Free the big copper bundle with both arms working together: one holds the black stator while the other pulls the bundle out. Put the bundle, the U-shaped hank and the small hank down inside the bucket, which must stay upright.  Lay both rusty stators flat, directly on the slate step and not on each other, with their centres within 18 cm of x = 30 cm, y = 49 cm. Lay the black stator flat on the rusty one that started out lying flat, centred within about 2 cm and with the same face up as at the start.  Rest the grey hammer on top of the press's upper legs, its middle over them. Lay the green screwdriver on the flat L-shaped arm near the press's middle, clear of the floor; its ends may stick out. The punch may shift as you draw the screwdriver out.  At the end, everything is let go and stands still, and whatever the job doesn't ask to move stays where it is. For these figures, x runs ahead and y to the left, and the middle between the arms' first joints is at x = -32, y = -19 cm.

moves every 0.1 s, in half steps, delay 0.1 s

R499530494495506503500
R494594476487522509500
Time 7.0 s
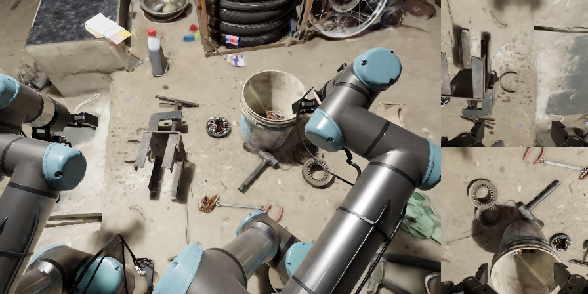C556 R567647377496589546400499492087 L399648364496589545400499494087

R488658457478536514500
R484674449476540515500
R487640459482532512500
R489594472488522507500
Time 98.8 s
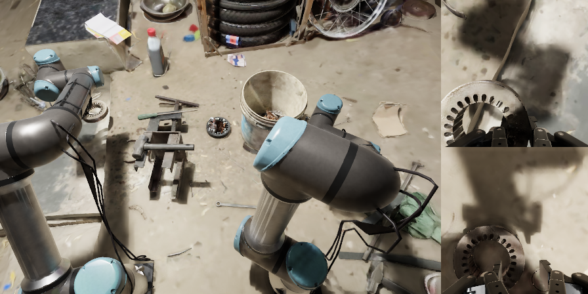C556 R588735394500600500441500419055 L341727442500600499416499445029

L306546443
L276556421
L265562404502496499490
L311548420
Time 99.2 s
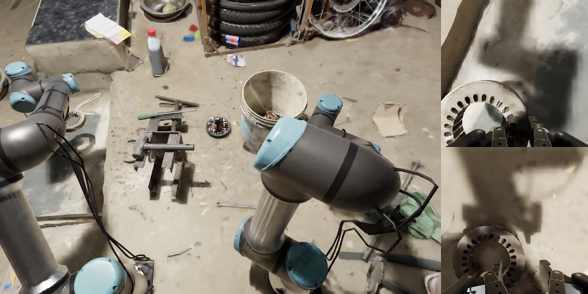C556 R588735394500600500441500419055 L314734434500600499417500445029

L314548412
L342542417
L373532432
L410522451
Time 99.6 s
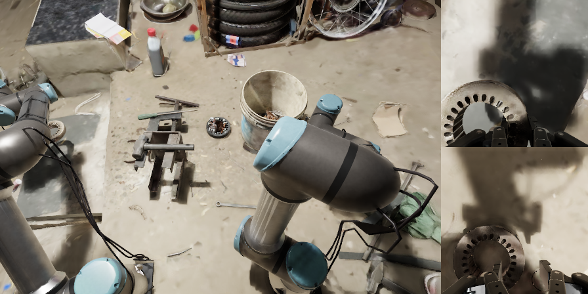C556 R588735394500600500441500419055 L291741424501600499417500444029

L444510471
L470502487
L484498495
L490496499
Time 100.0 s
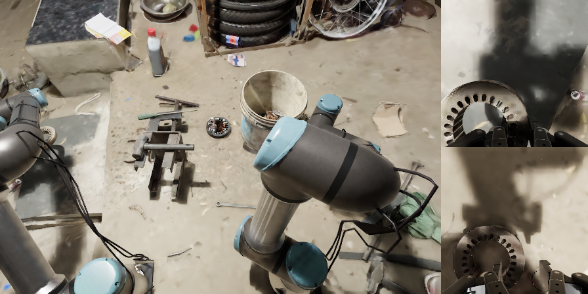C556 R588735394500600500441500419055 L283744419501600499417500444029

L494494501
L495494503
L496494502
L496494502
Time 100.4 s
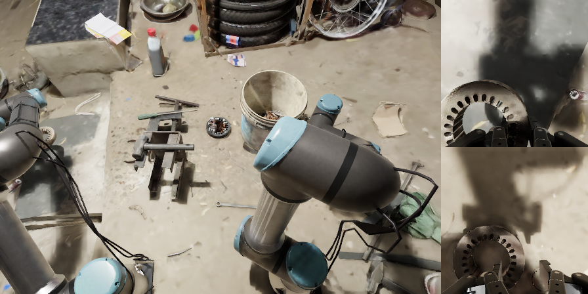C556 R588735394500600500441500419055 L283744418501600499417500444029

L498496501
L497554504
L498660505
L501714502
L504692498
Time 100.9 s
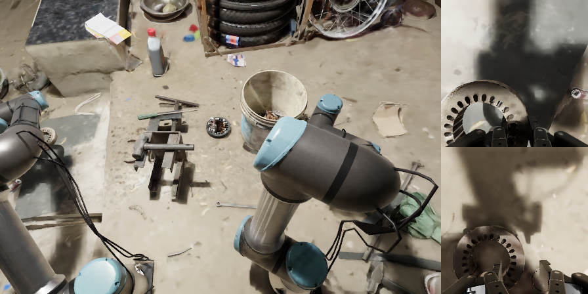C556 R588735394500600500441500419055 L282750419500600500417500444029

L504636495
L504578495
L504538498
L504518498
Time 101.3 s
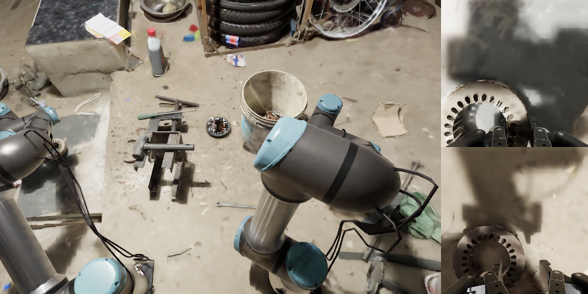C556 R588735394500600500441500419055 L282769419500600500417500444029

L502508499
L502504499
hold
hold
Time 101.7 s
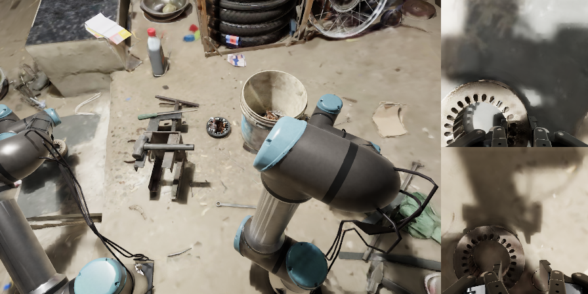C556 R588735394500600500441500419055 L282770419500600500417500444029

hold
L502504499
L502506499
L500506500
L500508500
L501508502
L501508502
L501506502
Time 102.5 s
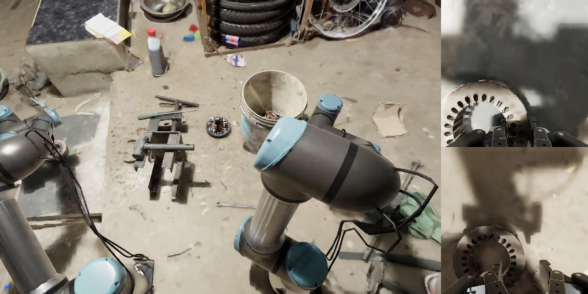C556 R588735394500600500441500419055 L282771418500600500417500444029

L501506502
L501506502
L500506500
L500506500
